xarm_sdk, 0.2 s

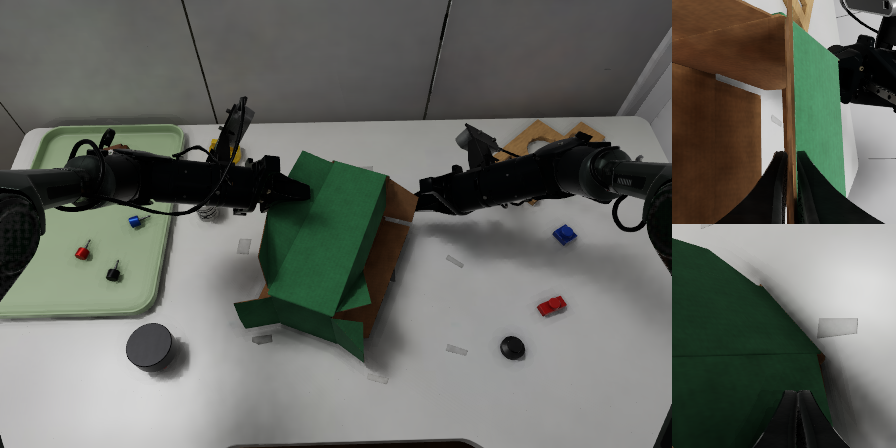R 428 -135 70, 23 73 -64, 28 -68 -68, 0. L 405 37 134, 16 -91 -39, -19 -41 89, 2. Camera -1 -2 698, 53 -1 -85, -2 -100 0
right.set_servo_cartesian([427.6, -135.1, 70.2, -133.5, -21.2, 1.5])
right.set_gripper_position(0)
left.set_servo_cartesian([405.2, 37.2, 134.0, 113.6, -13.7, 4.0])
left.set_gripper_position(21)

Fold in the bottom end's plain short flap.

right.set_servo_cartesian([411.2, -114.2, 69.9, -133.4, -22.5, 1.1])
right.set_gripper_position(5)
left.set_servo_cartesian([405.4, 37.2, 134.1, 113.6, -13.7, 4.1])
left.set_gripper_position(0)
